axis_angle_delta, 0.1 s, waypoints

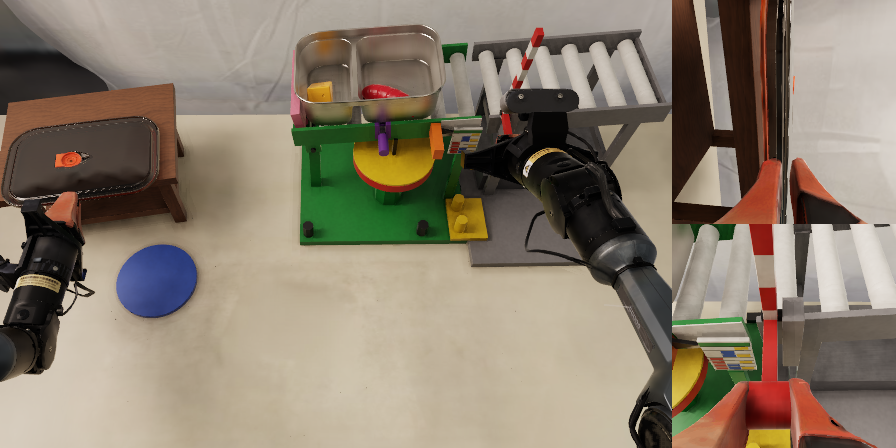R 478 -255 245, 79 0 -61, 0 -100 0, 22. L 439 365 174, 99 2 -11, 11 0 99, 5. Camera -2 -8 849, 51 -1 -86, -2 -100 0

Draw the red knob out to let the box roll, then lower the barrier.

right position: -0.9 -0.2 -0.8; rotation: 0.02 0.99 -0.12 2.8; gripper: 0.0
left position: -0.2 -0.1 3.0; rotation: 0.57 -0.67 0.47 5.1; gripper: 0.0
